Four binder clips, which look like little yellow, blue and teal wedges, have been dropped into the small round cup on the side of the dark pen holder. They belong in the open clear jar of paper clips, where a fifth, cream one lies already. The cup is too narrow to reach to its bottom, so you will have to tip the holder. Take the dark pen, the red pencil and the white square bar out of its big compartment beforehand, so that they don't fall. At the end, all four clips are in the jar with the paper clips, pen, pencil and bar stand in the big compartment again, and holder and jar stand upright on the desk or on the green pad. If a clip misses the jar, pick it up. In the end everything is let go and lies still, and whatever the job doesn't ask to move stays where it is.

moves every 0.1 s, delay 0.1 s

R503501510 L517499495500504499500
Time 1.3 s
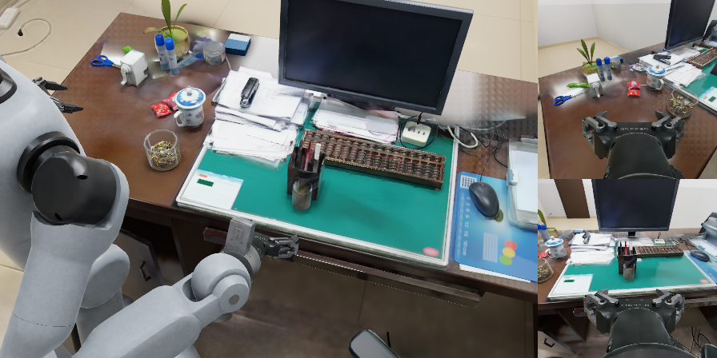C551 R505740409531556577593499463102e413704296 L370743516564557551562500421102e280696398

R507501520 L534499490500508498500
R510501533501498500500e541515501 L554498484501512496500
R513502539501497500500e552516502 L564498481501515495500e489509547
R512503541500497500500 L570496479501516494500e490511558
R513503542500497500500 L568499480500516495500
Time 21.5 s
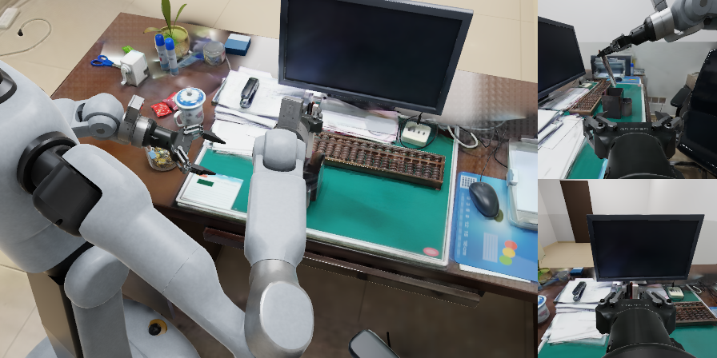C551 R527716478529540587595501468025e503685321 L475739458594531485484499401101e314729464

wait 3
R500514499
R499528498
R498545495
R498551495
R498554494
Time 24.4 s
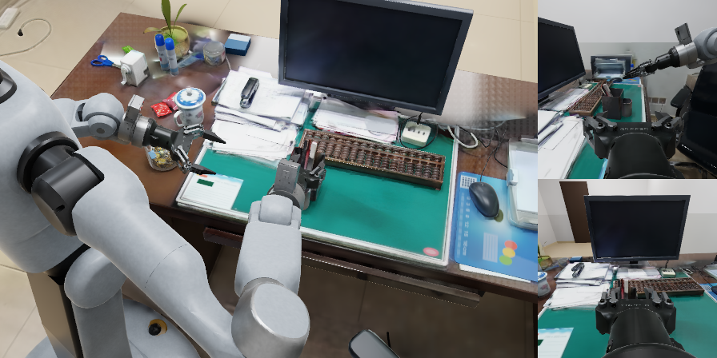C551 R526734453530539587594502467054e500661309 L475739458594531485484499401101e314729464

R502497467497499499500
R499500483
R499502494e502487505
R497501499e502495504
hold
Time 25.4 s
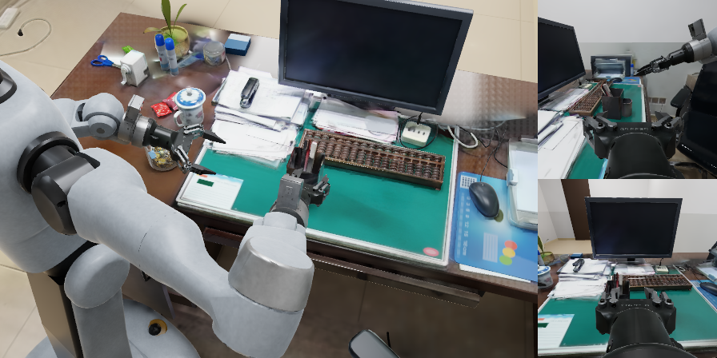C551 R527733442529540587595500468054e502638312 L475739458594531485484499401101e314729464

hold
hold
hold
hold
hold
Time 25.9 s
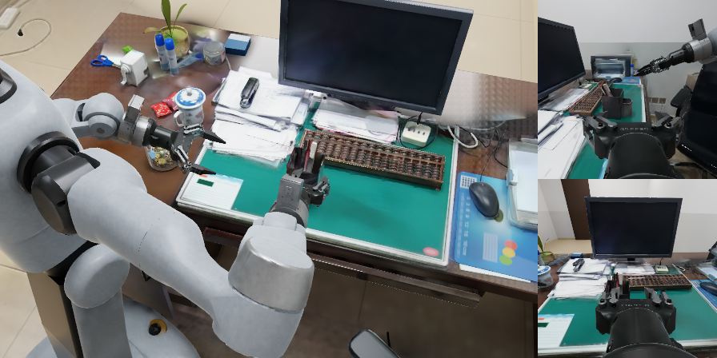C551 R527733442529541587595500468054e502638312 L475739458594531485484499401101e314729464

hold
hold
hold
hold
hold
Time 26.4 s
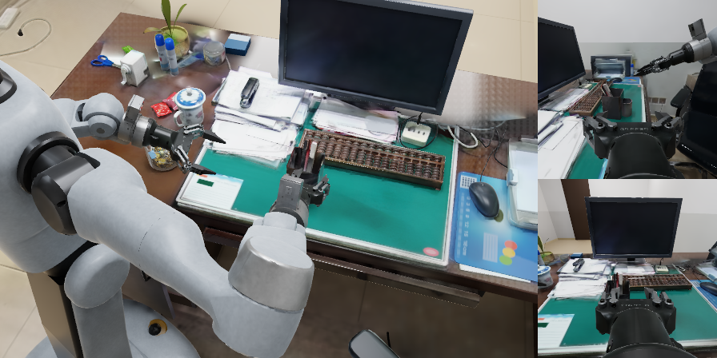C551 R527733442529541587595500468054e502638312 L475739458594531485484499401101e314729464

done
